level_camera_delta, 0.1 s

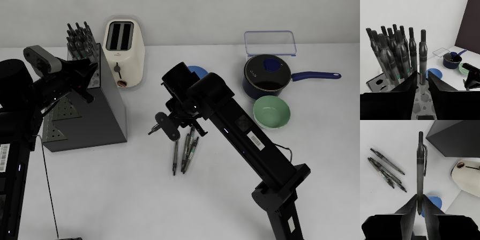R -18 704 369, -28 92 29, -58 -40 71, 10. L -219 540 416, 61 23 76, 78 0 -63, 18. Camera 902, -1 90 44, 100 1 0

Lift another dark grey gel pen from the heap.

R504486493495518512490 L492493488501500500501
